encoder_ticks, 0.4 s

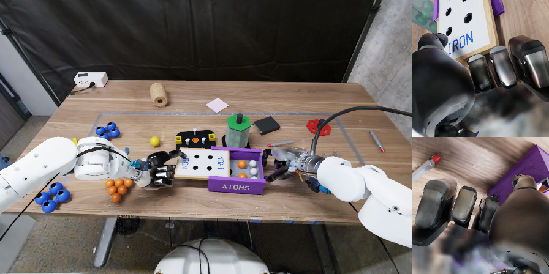R joints -76 -58 -16 -132 -30 -25 20, 424 -160 46, 4 34 -94, -99 11 0, 39, tips -24 -136 242, -22 -188 243, -3 -138 146, 20 -138 142, 36 -148 131. L joints 52 59 29 -114 -110 39 38, 449 104 71, 34 -93 -12, -3 12 -99, 34, tips -30 145 230, -31 187 230, -6 148 137, 11 154 131, 27 162 117. Camera 30 23 631, 68 1 -73, 1 -100 -1
1187,1392,1862,544,1706,1767,2278,39,-24,-136,242,-22,-188,243,-3,-138,146,20,-138,142,36,-148,131,2634,2722,2379,752,793,2496,2475,34,-30,145,230,-31,187,230,-6,148,137,11,154,131,27,162,117

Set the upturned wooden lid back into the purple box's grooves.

1130,1345,1956,506,1746,1779,2286,42,-24,-136,242,-22,-187,243,-3,-138,146,20,-138,142,36,-148,131,2647,2772,2355,779,817,2515,2389,38,-30,145,230,-31,187,230,-6,148,137,11,154,130,27,162,117
